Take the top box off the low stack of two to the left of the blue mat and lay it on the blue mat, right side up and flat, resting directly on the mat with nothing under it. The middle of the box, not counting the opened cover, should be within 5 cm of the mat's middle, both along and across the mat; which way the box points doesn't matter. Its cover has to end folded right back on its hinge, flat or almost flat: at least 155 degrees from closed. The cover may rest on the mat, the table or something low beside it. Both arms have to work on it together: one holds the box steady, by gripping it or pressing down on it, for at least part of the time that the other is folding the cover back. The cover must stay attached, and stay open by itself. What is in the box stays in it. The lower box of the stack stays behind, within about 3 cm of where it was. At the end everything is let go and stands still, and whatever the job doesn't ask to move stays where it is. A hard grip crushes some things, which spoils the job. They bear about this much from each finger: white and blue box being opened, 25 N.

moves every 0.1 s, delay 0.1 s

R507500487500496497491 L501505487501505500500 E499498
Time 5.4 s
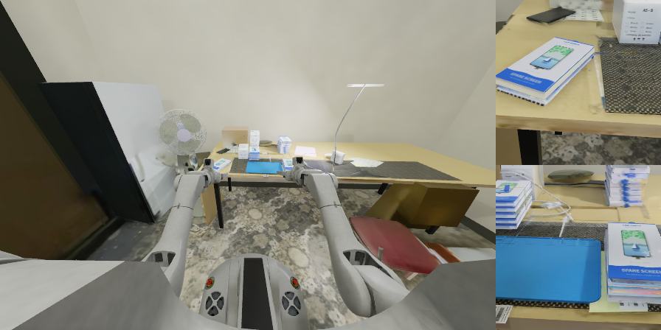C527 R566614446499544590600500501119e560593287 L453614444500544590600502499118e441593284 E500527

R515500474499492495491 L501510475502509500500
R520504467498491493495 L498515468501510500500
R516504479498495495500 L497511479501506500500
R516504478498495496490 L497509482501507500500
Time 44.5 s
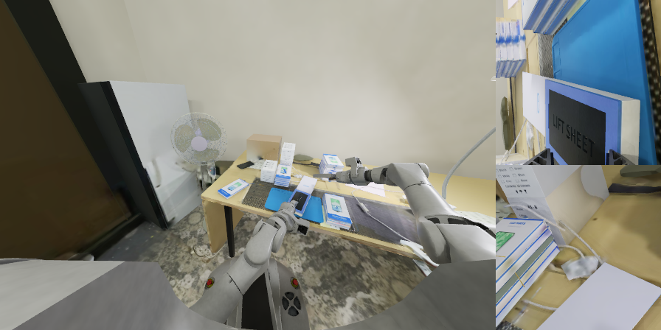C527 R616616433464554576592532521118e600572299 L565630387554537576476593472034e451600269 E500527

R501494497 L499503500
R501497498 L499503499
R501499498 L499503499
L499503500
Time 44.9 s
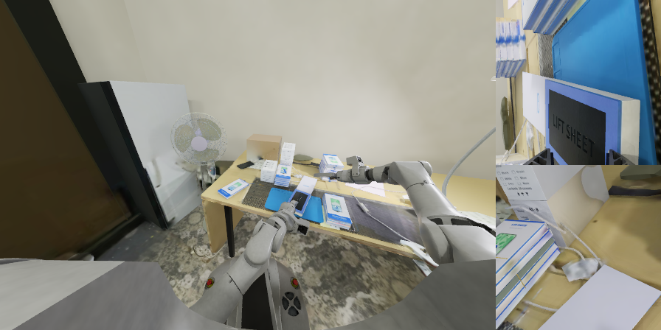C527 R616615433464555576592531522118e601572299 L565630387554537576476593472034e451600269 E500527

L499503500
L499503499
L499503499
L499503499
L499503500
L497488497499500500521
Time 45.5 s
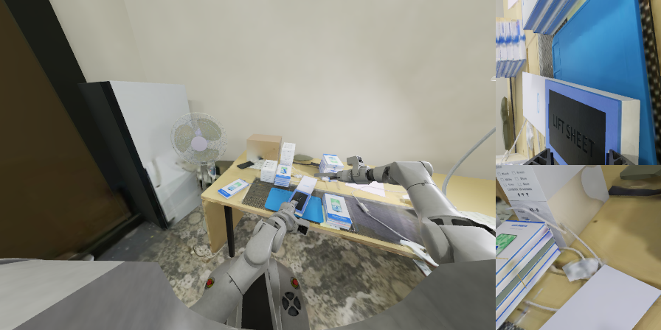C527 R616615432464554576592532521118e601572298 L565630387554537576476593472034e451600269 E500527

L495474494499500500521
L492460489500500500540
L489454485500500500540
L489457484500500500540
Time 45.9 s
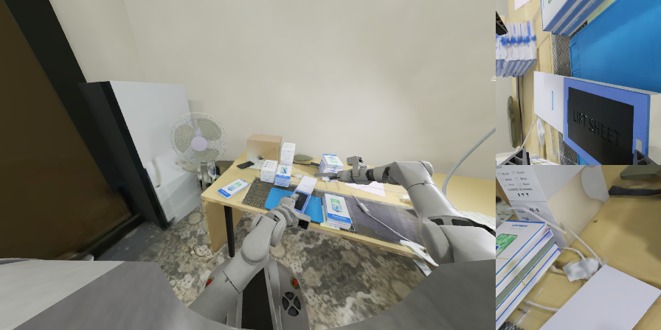C527 R616615432464554576592532521118e601572298 L562617383554539575475592470083e449600268 E500527

L489461484501500500536
L494478490501500500523
L499493496501501500509
hold
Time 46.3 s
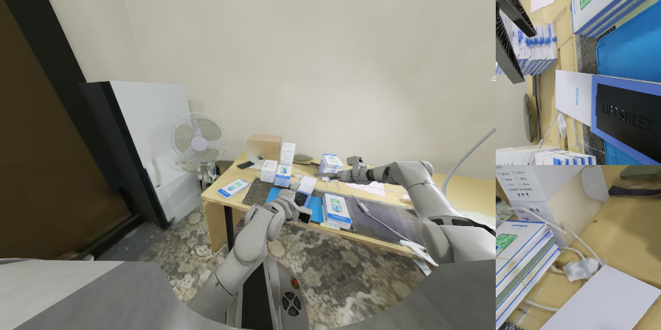C527 R616615432464554576592532521118e601572298 L559608379554538575475592471117e448601266 E500527

hold
L501498499
L501498499
hold
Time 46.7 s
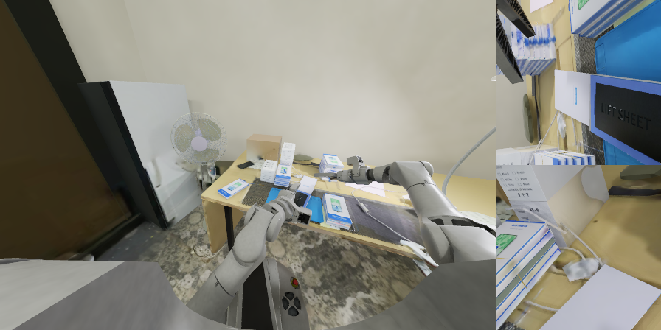C527 R616615432464554576592532521118e601572298 L559608379554538575475592471117e448601266 E500527

hold
hold
hold
hold
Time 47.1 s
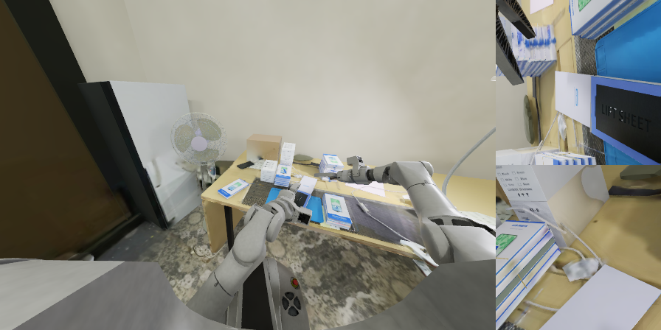C527 R616615432464554576592532521118e601572298 L559608379554538575475592471117e447601266 E500527

hold
hold
hold
hold
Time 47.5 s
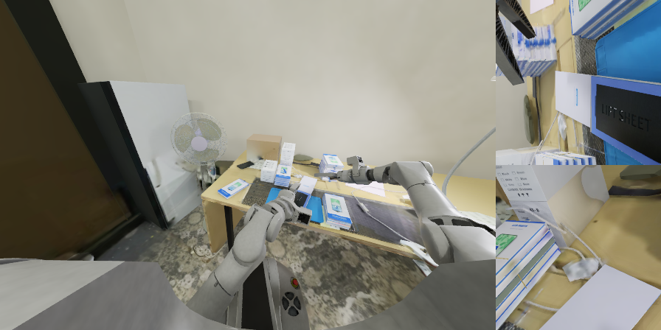C527 R616615432464554576592532521118e601572298 L559608379554538575475592471117e447601266 E500527

hold
hold
hold
hold
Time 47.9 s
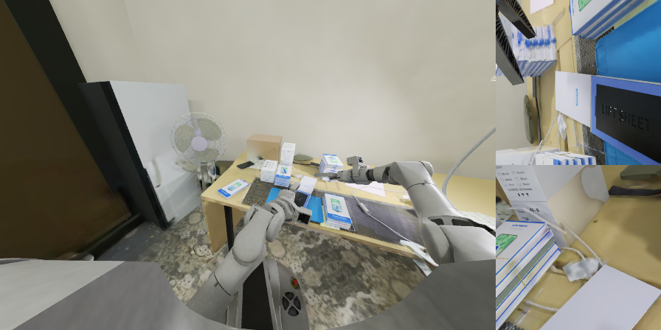C527 R616615432464554576592532521118e601572298 L559608379554538575475592471117e447601266 E500527

done
